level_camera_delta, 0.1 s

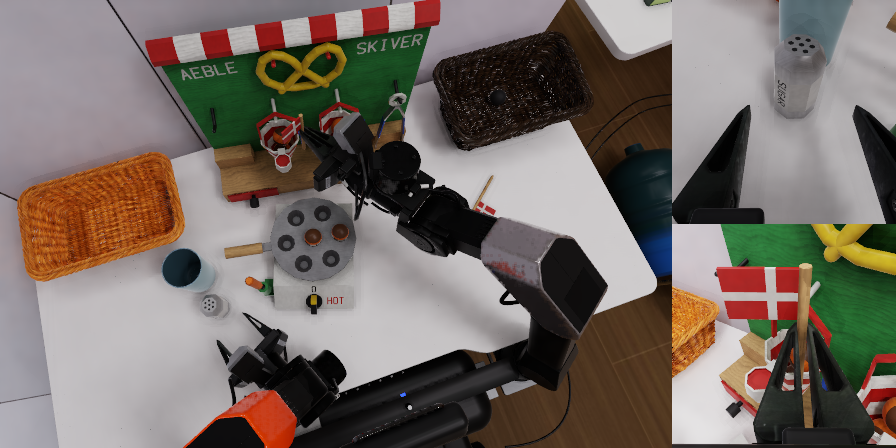R -47 606 321, -77 4 63, 63 8 77, 5. L -182 785 18, -71 25 65, 67 -4 74, 63. Camera 845, 0 96 27, 100 0 0

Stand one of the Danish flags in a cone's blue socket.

R496511530504506500495 L500500500500500500501
